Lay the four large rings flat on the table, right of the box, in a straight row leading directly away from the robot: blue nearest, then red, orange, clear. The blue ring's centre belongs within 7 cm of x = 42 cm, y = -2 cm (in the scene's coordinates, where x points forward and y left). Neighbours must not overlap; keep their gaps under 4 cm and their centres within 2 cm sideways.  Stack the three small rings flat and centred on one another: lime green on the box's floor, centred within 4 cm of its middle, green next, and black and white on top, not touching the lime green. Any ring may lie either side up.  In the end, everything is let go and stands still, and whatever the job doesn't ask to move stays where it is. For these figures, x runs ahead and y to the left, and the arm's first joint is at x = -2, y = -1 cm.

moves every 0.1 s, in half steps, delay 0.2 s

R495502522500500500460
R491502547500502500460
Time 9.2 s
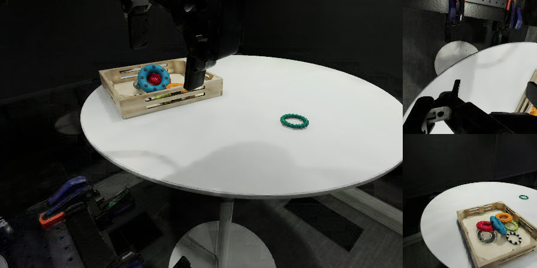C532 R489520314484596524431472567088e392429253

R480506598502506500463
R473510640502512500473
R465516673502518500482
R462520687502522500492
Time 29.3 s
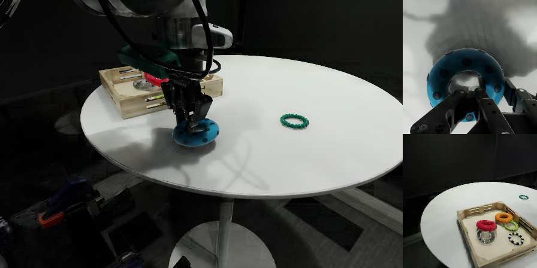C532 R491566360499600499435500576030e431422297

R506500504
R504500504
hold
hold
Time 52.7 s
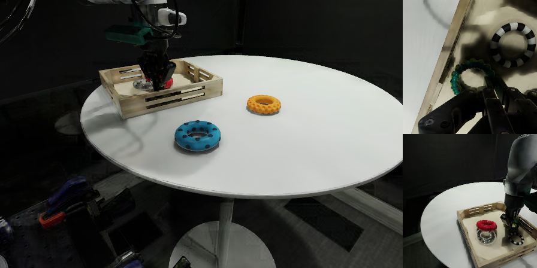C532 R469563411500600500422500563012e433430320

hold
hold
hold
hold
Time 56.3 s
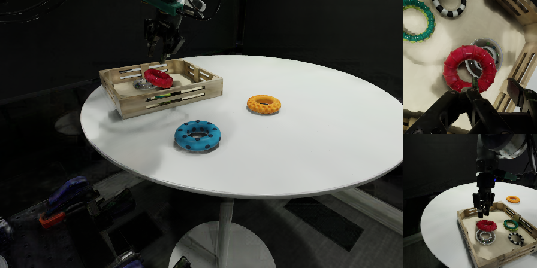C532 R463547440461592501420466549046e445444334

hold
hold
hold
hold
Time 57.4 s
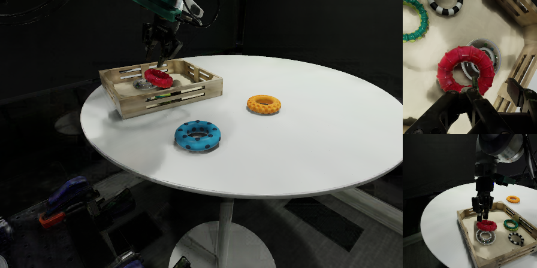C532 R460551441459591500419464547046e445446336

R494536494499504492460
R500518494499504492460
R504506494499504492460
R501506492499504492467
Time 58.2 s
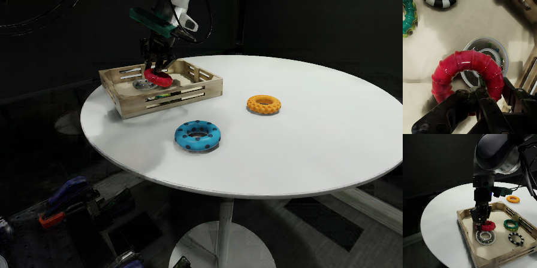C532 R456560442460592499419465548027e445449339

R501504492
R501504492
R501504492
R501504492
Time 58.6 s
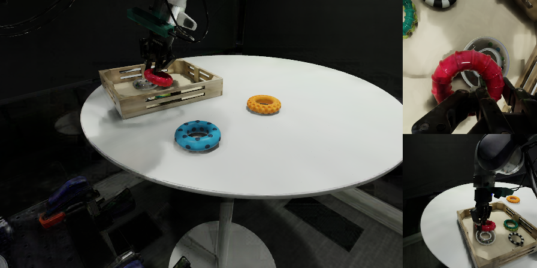C532 R457560442463593501419467549027e444447338

R502504494
R502504494
R502502496
R502502496
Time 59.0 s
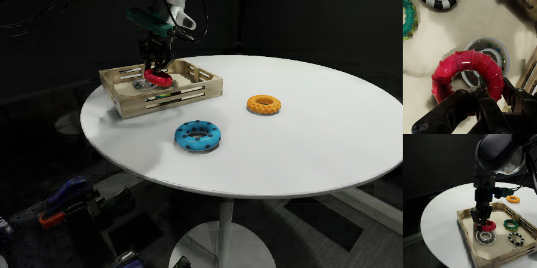C532 R457560441463593501419468549027e444447338

R502502496
R502502496
R500502496
R500502496
R500502496
R500502496
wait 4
R504482500
R508460499
R525430488500500498490
R541402481502500496490
R569392451505502490490
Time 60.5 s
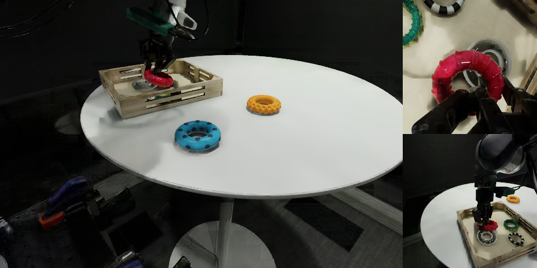C532 R457559439463593498418469549027e444446337

R591394424507502485490
R605418393507500482490
R608438373507498480490
R605460365509496477490
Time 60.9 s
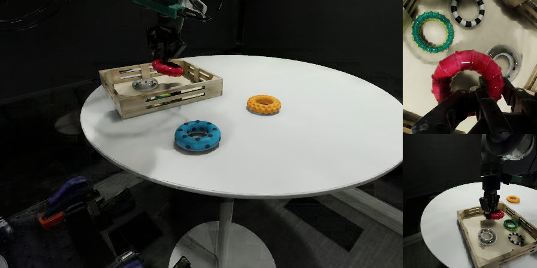C532 R469549431469595497417475550027e443441331

R603472367510496475490
R600486371512496475490
R600494373512494473490
R600506377512494473490
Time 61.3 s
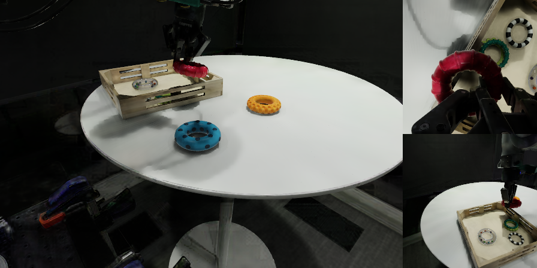C532 R485546412478597495416484551027e441433320

R600514379512494475490
R589532396511494477490
R582548408511494479490
R555558450511494483490
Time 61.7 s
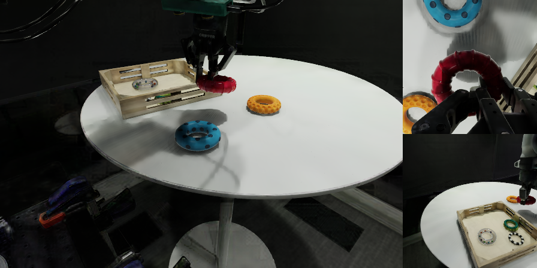C532 R501550390490599495414494551027e440428311

R533564484511494487490
R519550513509494491490
R516538527510494493490
R518516531510494493490
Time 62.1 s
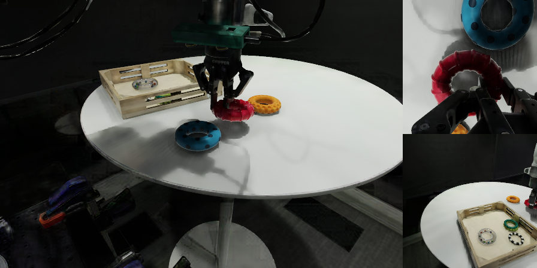C532 R510561374497600496414500551027e441428308

R520500533510494493490
R520488533510494495490
R518488531510494495490
R518488531510494495490
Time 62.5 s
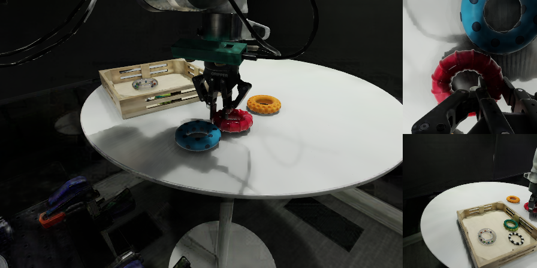C532 R510566374498600496414500550027e443429310

R518488531510496495490
R514488527508496497490
R509490521
R507494516
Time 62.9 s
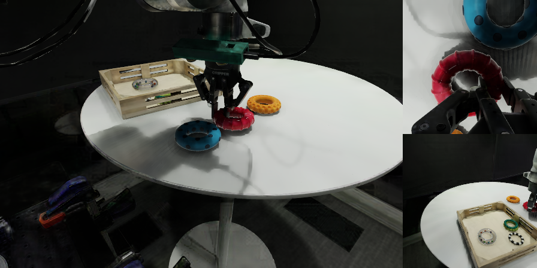C532 R511566375500600498413501549027e443429310

R507496510
R502500506
hold
hold
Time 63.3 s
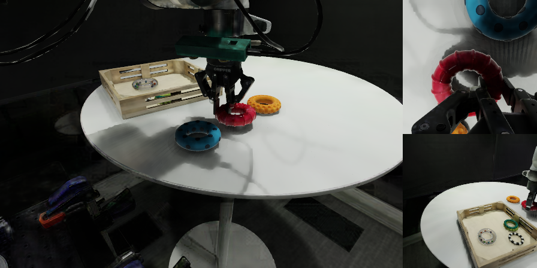C532 R512564377501600500412501548027e443429310

hold
hold
hold
hold
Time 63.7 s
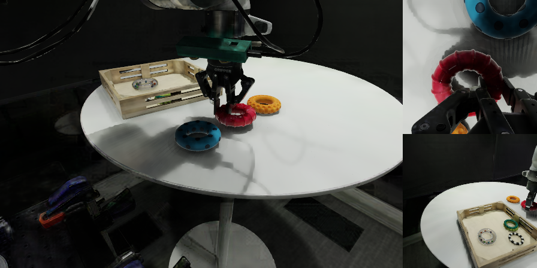C532 R512565378500600500412500548027e444429310

hold
R498498498498500500515
R498498498498500500515
R498498498498500500515
R498498498498500500509
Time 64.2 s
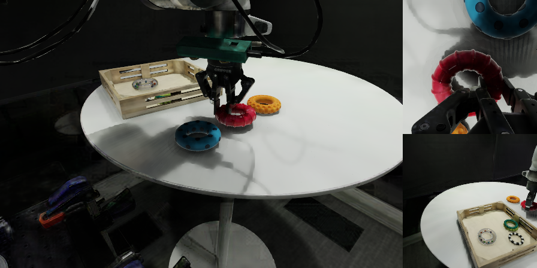C532 R512565378500600500412500548027e444429311

hold
hold
hold
hold
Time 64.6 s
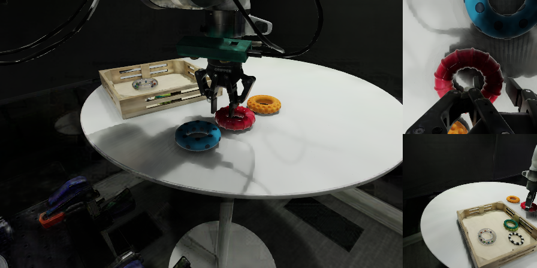C532 R512565378500600500412500548042e444429311

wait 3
R502478496
R502454496
R483428513
R462408531500498498500
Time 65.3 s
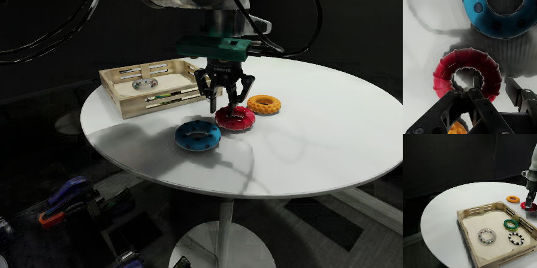C532 R512564378499600500412499548042e443429310

R424410563500492498500
R392418587500488498500
R371438605500484498500
R365454613500482496500
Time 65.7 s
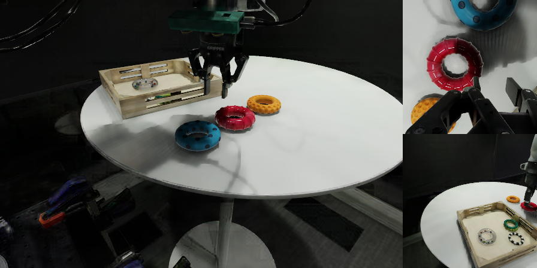C532 R506553385499600500411499545042e438427308

R367470613500480496500
R371480613498478496500
R373488615498478498500
R378498620498478498500
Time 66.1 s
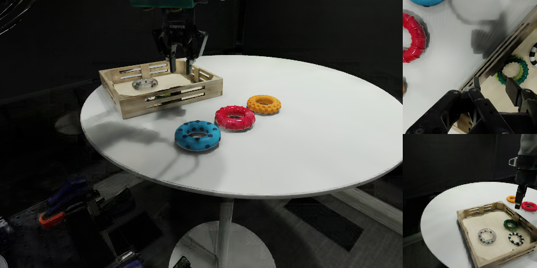C532 R484545403499600501406499535042e432425309

R378512626498478498500
R380522628498480498500
R388540624498484498500
R398552619498486498500
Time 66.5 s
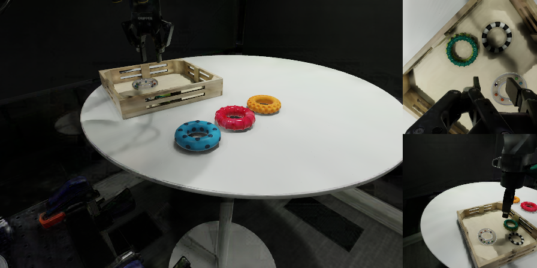C532 R462543420499600501403499523042e429427315

R432562589498492500500
R462568563
R492552537
R508532524
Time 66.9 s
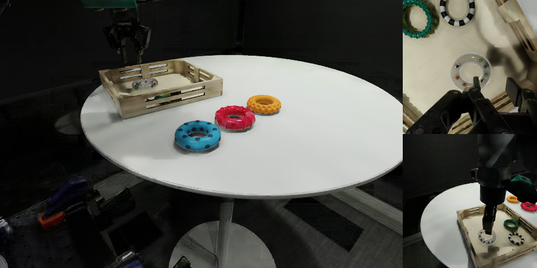C532 R445548434499600500401499515042e429432326

R509514519
R509504515
R507504512
R504506506
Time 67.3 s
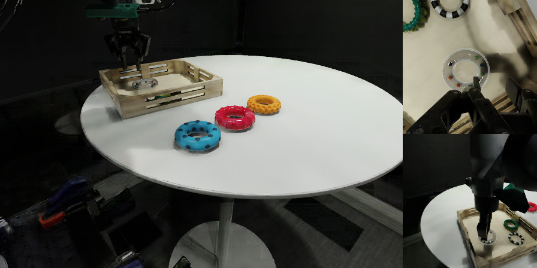C532 R444553437499600498401499515042e430436330

R502506502
R500506500
hold
hold
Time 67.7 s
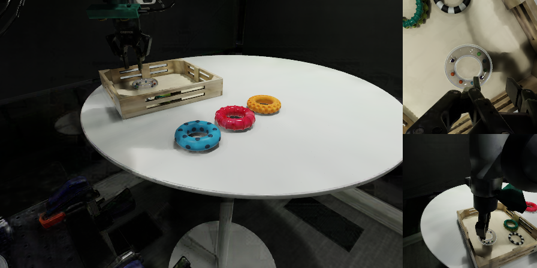C532 R445553438500600500401500516042e430436331

hold
hold
hold
hold
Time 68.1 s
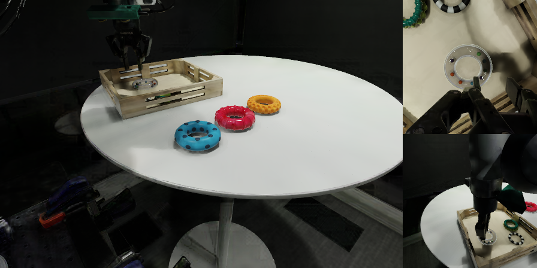C532 R445554438500600500401500516042e430436331

hold
R499518492
R499538486
R497562486
R499578486
R499570490
R501556492
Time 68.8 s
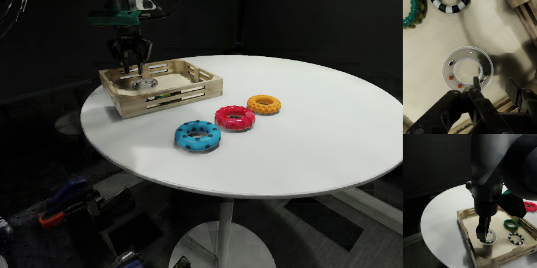C532 R445558438499600500401499516042e431437332

R502534494500500498460
R504516494500500498460
R504504494500500498460
R504498494500500498470
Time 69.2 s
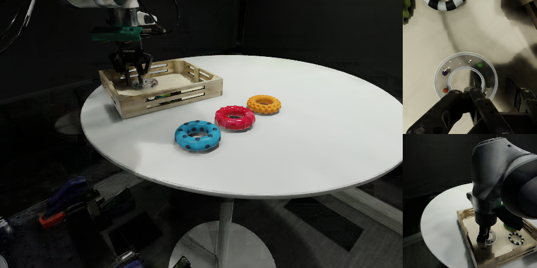C532 R444567437499600500401499515035e432440335

R504498494500500498477
R504496494500500498477
R504496494500500498477
R502496494
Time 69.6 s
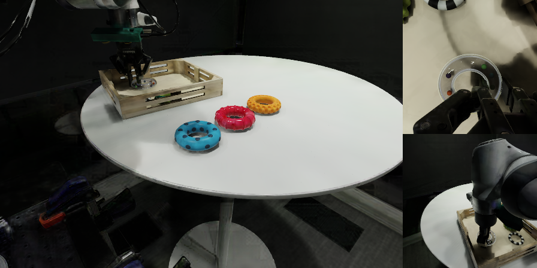C532 R444567437499600500401499515023e432440335

R500496494
R500496494
R500496494
R500496494
R500496494
R500496496
hold
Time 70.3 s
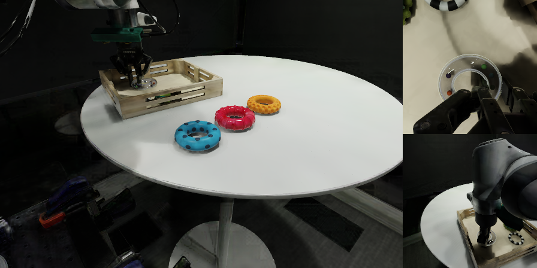C532 R445567437500600500401500515023e432440335

hold
hold
hold
hold
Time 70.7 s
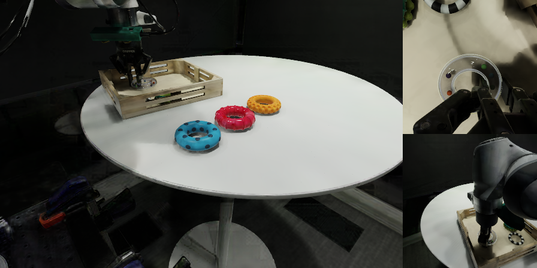C532 R445566436500600500401500515023e431439334

R500480500
R500460500
R518432497
R535412490498502502490
R583412476496504502490
R624418468496504504490
R654438464496504506490
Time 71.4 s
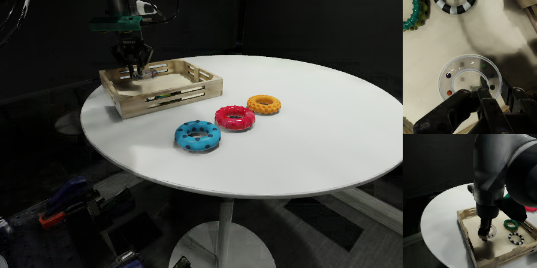C532 R448558436502600501401502517023e431436331

R668456463499504508490
R668472467499504510490
R662482469499504510490
R661490473499504510490
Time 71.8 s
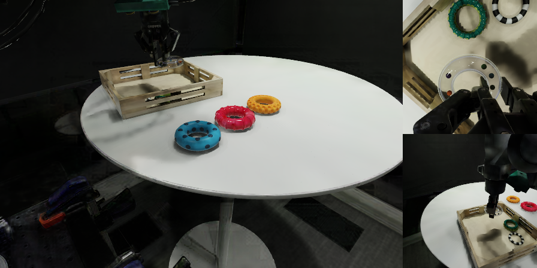C532 R472548430504600501402504521023e435434325

R661498481499504510490
R663508485499504510490
R666514489499502510490
R670522489499502512490
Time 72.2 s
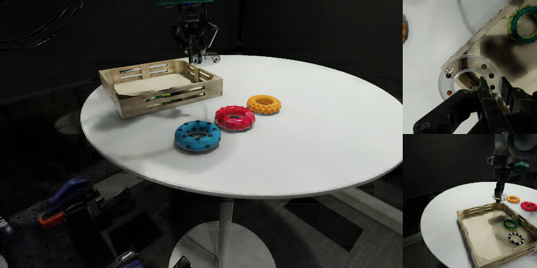C532 R499545422505600500404505526023e442435324

R672528491501502512490
R672538492501502512490
R672546494501502510490
R658562497503500510490
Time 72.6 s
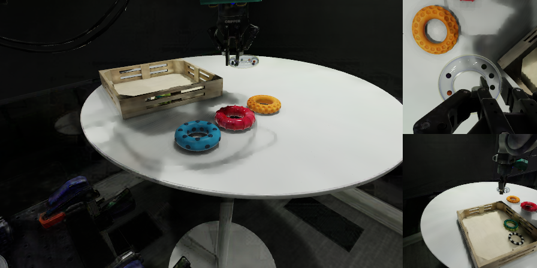C532 R525546415504600499405505531023e451441326

R644576502503500510490
R599592511503498510490
R559600520503496510490
R526588526503496510490
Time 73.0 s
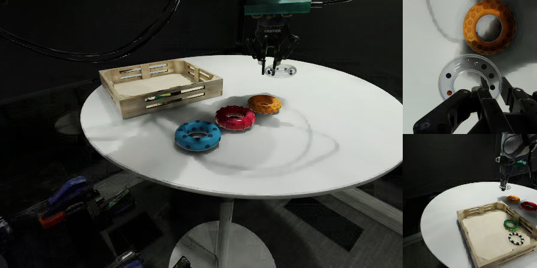C532 R548552410504600498406505534023e462453330

R508570528505494510490
R506542528507494508490
R504524524506496506490
R503514522506496506490
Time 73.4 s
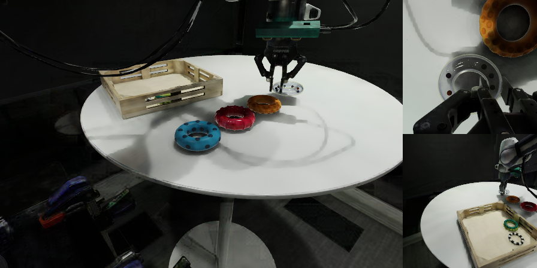C532 R553563410503600497406504534023e467462333

R503512520506496506490
R501512520506496506490
R501514518507496508490
R501514516504496506490
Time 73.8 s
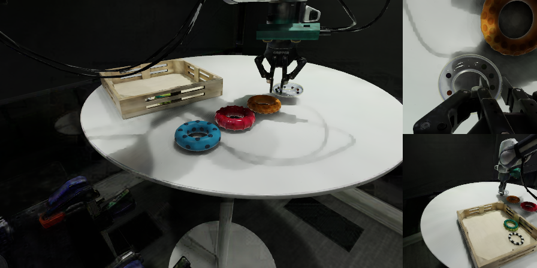C532 R553564411503600497406503534023e468463333

R503512510502496504490
R502508502
hold
R500496496
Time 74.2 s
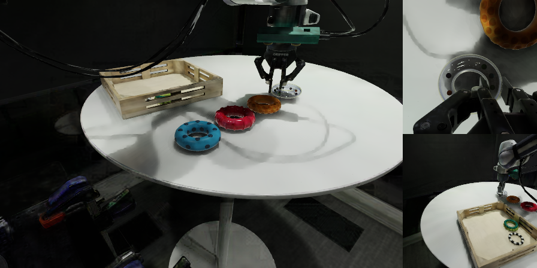C532 R553566414501600500405501533023e469465334

R498494496
R496494498
R494498498
R494500498
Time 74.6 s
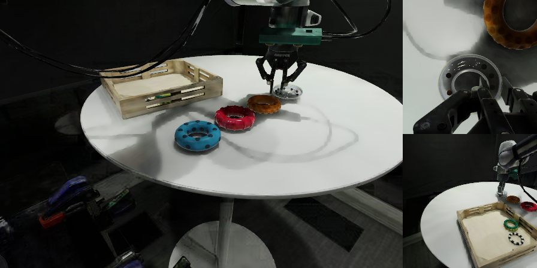C532 R554566413501600499405501532023e469466334

R496500498
R498500496
R498500496
R498498496
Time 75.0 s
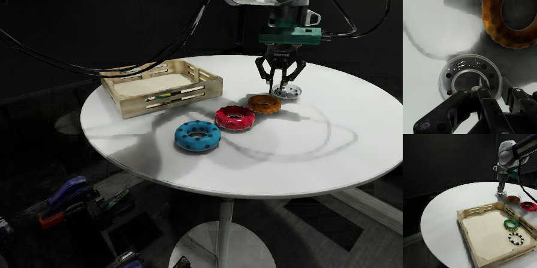C532 R554566414500600500405500532023e469466334

R498498496
R498498498
R496500498500500500514
R498500498500500500514
R498498496500502500514
R498498496500502500507
R498498496
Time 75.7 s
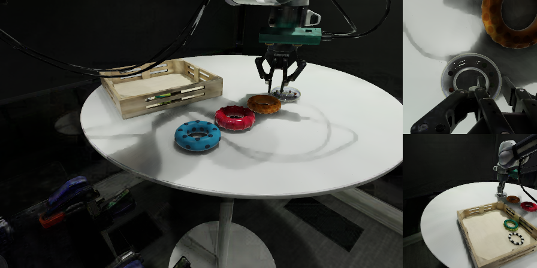C532 R554566414500600500405500532034e469466334

hold
hold
hold
hold
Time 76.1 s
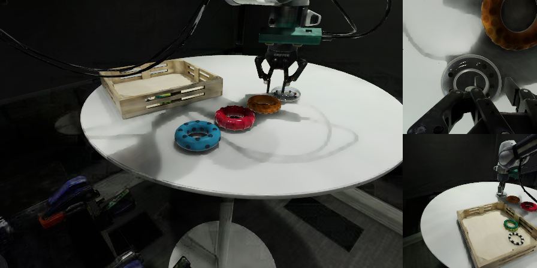C532 R553566413500600499405500532037e469466334

hold
hold
R502480504
R502460504
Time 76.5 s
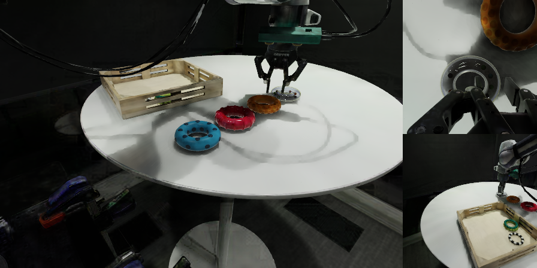C532 R553566413500600499405500532037e469465334

R478432503
R454414501500504500500
R402414497498508502495
R359420491496512502495
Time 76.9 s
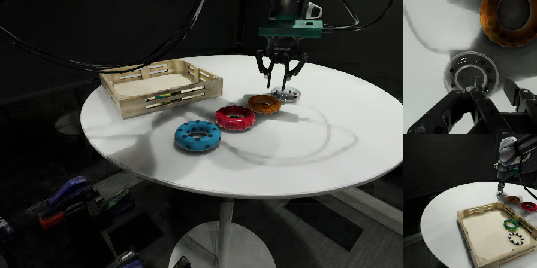C532 R553560414501600501406500533037e467462333

R325436486496518502500
R310450483498520500500
R308464479498524498500
R310474475500524498500
